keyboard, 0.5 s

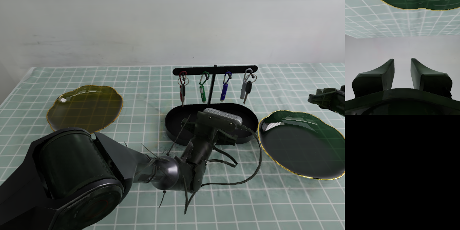R 420 383 456, 12 42 90, -99 0 13, 25. L 118 424 413, 45 9 89, -89 1 45, 26. Camera 527, -1 71 70, 100 1 0

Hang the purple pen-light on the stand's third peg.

-
